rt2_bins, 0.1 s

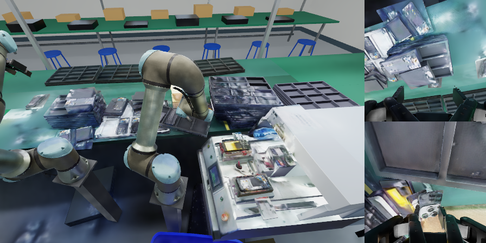R 657 -351 789, 55 -25 -80, 13 97 -21, 36. L 252 542 1182, 49 1 -87, -2 100 0, 88. Camera -339 -409 1566, 71 15 -69, 20 -98 -1

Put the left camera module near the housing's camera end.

0 123 129 139 128 128 128 255 128 128 128 128 128 128 0
